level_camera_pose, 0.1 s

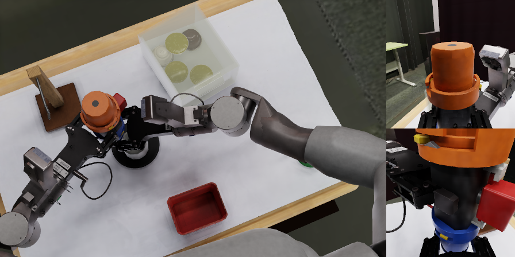R -171 1077 281, -95 29 -5, -6 -1 100, 46. L -169 985 284, 61 0 79, 79 -1 -61, 48. Camera 1214, 0 97 26, 100 0 0
R457769320405529495494499600046 L458746321561500579579499439048

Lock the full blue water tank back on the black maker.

R457768322405529486485498599032 L457746322568500573573500432034
